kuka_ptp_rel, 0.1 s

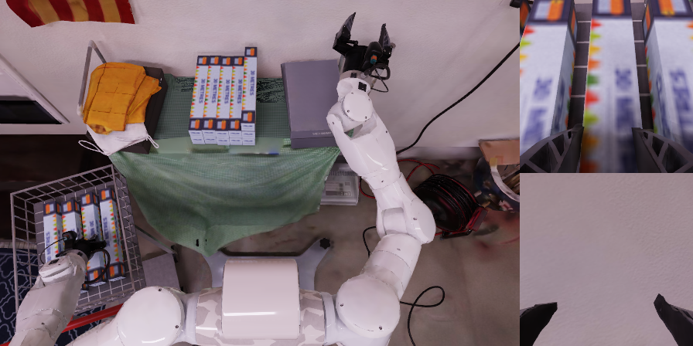R joints -30 -53 50 -89 66 9 -49, 690 -270 379, 95 -25 16, -20 -94 -29, 88. L joints -3 31 42 -100 -80 12 0, 235 577 -101, 59 17 -79, 28 -96 0, 37. Camera 18 1 1024, 38 0 -93, 0 -100 0

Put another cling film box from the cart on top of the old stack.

L: PTP_REL {A1 0.48, A2 0.67, A3 -1.29, A4 -0.69, A5 0.06, A6 0.74, A7 -0.17}
L: GRIP(0.0)
